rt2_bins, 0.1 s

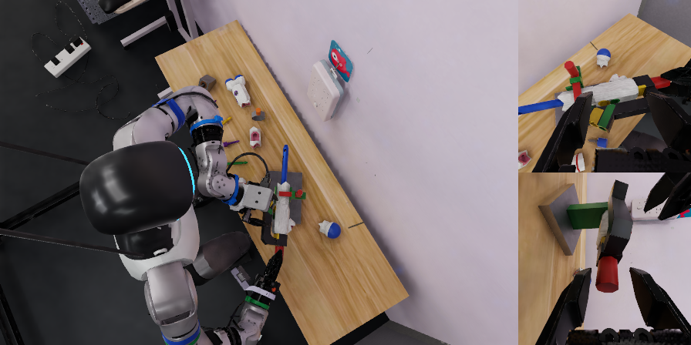R 211 -122 106, 65 76 -6, 8 1 100, 44. L 221 -21 175, 64 -43 -64, -57 -82 -1, 60. Camera 148 -161 1067, 8 26 -96, 95 -30 0

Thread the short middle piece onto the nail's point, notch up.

0 128 128 128 128 128 129 255 128 128 128 128 128 128 62
